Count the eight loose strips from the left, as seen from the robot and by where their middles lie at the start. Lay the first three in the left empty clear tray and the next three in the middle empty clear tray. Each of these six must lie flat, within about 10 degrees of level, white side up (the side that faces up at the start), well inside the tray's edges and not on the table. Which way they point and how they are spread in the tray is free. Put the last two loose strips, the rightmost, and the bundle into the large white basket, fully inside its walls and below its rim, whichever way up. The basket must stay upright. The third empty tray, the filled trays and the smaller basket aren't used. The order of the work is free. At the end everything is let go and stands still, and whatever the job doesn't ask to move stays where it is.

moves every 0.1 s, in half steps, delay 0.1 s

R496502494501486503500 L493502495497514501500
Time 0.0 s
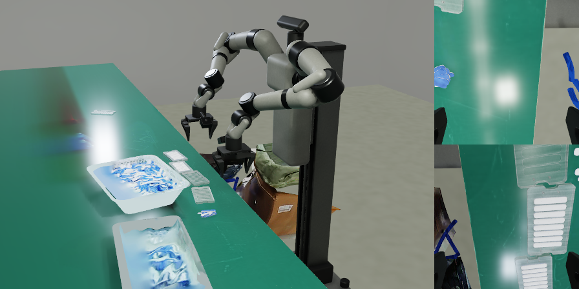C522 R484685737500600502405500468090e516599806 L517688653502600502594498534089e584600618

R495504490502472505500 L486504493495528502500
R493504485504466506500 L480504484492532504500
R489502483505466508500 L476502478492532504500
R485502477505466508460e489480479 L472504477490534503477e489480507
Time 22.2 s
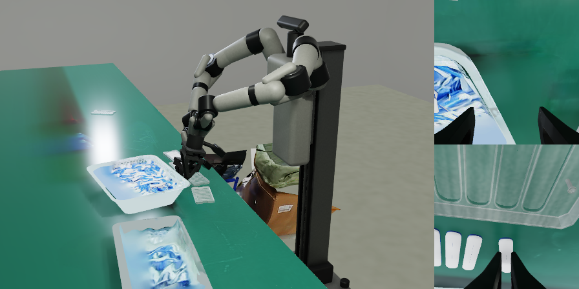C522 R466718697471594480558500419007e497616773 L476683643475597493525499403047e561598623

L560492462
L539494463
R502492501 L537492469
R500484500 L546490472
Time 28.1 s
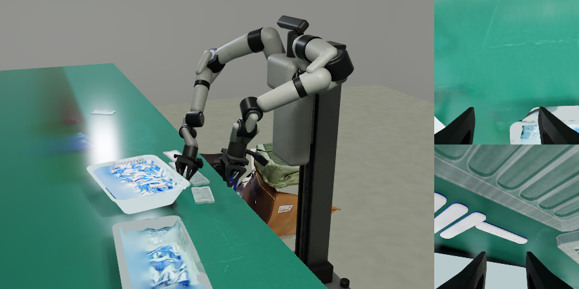C522 R468714696477583450591500458029e498612777 L509682620475596492526499403047e591586622

R496496499
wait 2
R497504501
R497510503
R499514504
R504512501
R506512500
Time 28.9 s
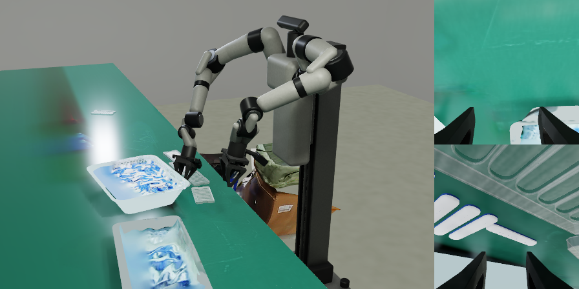C522 R466715696476583450591501458029e498612776 L509682620475596492526499403047e591586622

R505514498
R506514500
R507514498
R505508498
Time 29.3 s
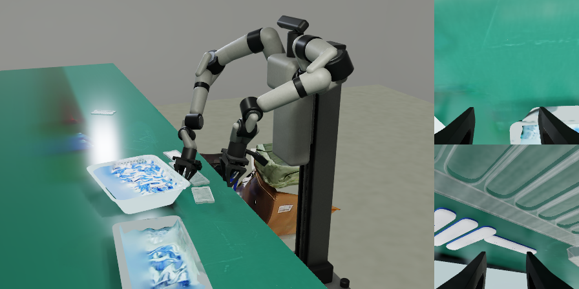C522 R466717696476583450591501458029e498613776 L509682620475596492526499403047e591586622

R504506499
R504504499
R504504499
R504504499
R504504499
R504502499
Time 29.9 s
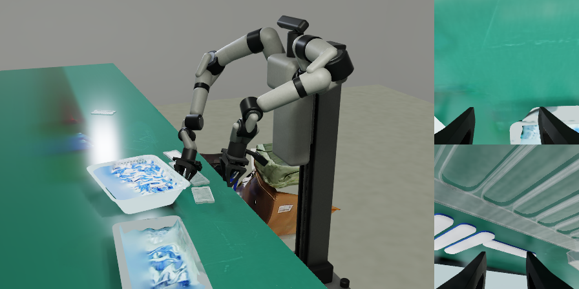C522 R467718696476583450591500458029e498614776 L509682620475596492526499403047e591586622

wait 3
R504500499
R508500501
R504502501
R503504503
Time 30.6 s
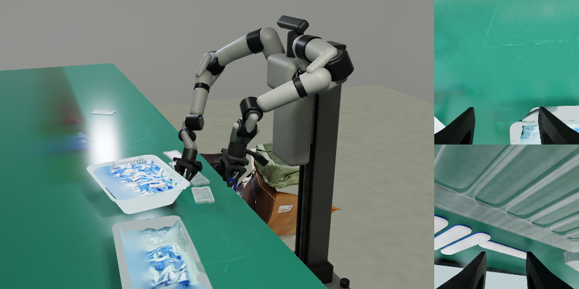C522 R467717696477583449591500458029e498614776 L509682620475596492526499403047e591586622

R501506504
R501504504
R501504504
R501502504
R501502504
R501502504
R498502506
R498502506
hold
R499504502
R499506502
R499506504
R499504502
